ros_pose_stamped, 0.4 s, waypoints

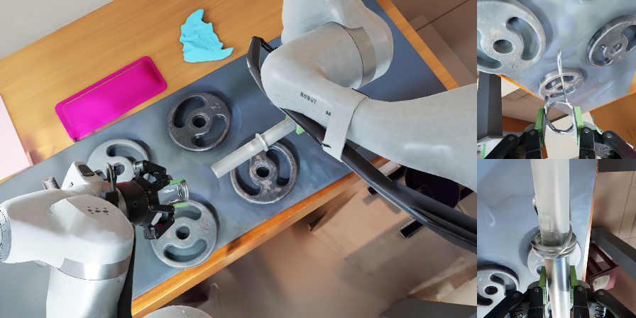R 584 -138 162, -24 11 -96, -97 1 24, 28. L 585 133 160, -2 -61 -80, 89 -37 25, 38. Camera 390 119 1005, 22 -14 -97, -53 -85 0
right_pose: {position: {x: 0.5843, y: -0.1382, z: 0.1624}, orientation: {x: 0.694, y: -0.707, z: -0.126, w: 0.047}}
right_gripper: {position: 0.0280}
left_pose: {position: {x: 0.5851, y: 0.1331, z: 0.1596}, orientation: {x: 0.808, y: 0.495, z: -0.178, w: 0.266}}
left_gripper: {position: 0.0376}

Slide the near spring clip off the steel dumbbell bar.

right_pose: {position: {x: 0.5843, y: -0.1382, z: 0.1626}, orientation: {x: 0.694, y: -0.707, z: -0.126, w: 0.046}}
right_gripper: {position: 0.0000}
left_pose: {position: {x: 0.6124, y: 0.1374, z: 0.1456}, orientation: {x: 0.923, y: 0.330, z: -0.009, w: 0.199}}
left_gripper: {position: 0.0001}
